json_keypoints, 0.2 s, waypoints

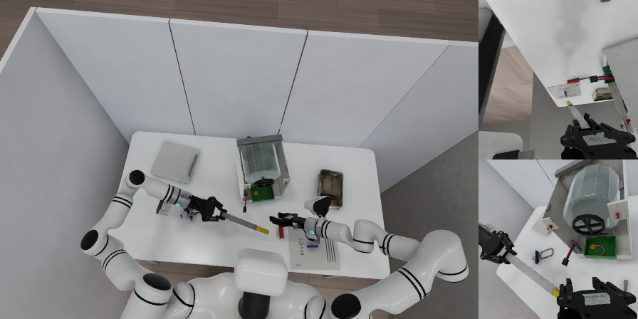R 296 -97 202, 27 68 -68, 48 -71 -51, 41. L 278 106 240, -14 -86 -50, 98 -17 2, 21. Camera 34 44 1269, 41 2 -91, 9 -100 2
{"right": {"points": [263.5, -178.0, 283.8, 281.8, -75.1, 217.4, 310.9, -118.6, 186.0]}, "left": {"points": [294.9, 208.6, 299.8, 298.3, 102.3, 240.6, 257.8, 109.3, 239.9]}}

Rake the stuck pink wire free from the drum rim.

{"right": {"points": [248.8, -198.8, 294.2, 239.9, -108.4, 210.1, 291.8, -137.0, 195.9]}, "left": {"points": [279.0, 167.4, 270.0, 275.2, 54.3, 228.9, 255.4, 56.7, 228.8]}}
